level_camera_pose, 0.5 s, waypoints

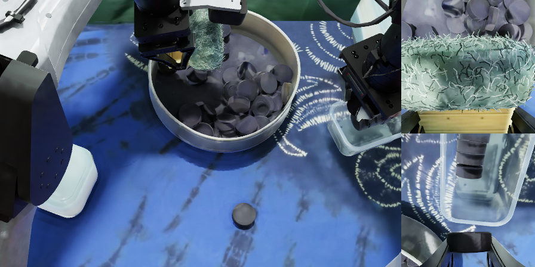R 250 606 323, -3 100 3, 46 4 -89, 30. L 0 561 390, 26 97 0, 5 -1 -100, 68. Camera 715, 5 91 41, 100 -5 0
R563651331497600503546504411030 L500640347526597500505499400068

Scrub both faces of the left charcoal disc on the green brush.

R565652330500600501546501411000 L500641347525597500506499400028
